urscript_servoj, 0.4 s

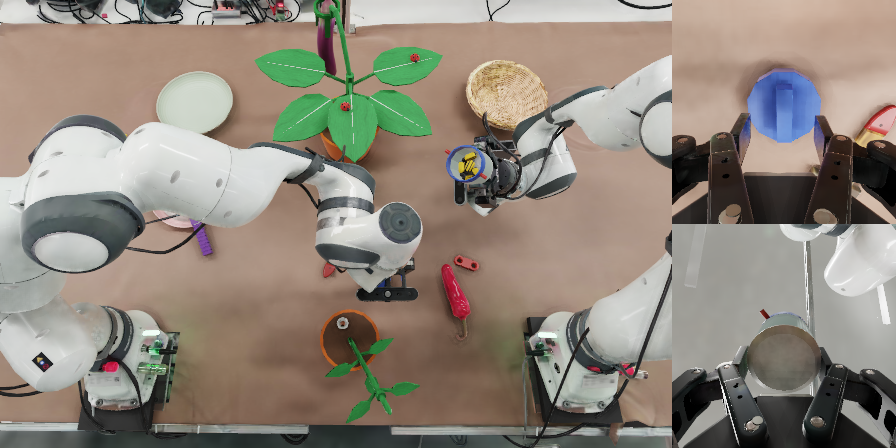R joints 4 30 6 -142 85 40 -17, 277 -231 376, -27 56 78, -94 0 -33, 65. L joints -44 32 -35 -110 27 135 85, 151 -73 92, 0 1 -100, -2 100 1, 49. Camera -84 17 1053, 35 1 -94, 0 -100 -1
servoj([0.0638, 0.5262, 0.1117, -2.4733, 1.4873, 0.7018, -0.3039]) # right
rq_move(61) # right
servoj([-0.7726, 0.5617, -0.6104, -1.9276, 0.4735, 2.3574, 1.4819]) # left
rq_move(109) # left

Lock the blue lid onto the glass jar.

rq_move(182) # right
servoj([-0.7978, 0.6155, -0.5748, -1.9235, 0.5183, 2.4048, 1.4555]) # left
rq_move(110) # left
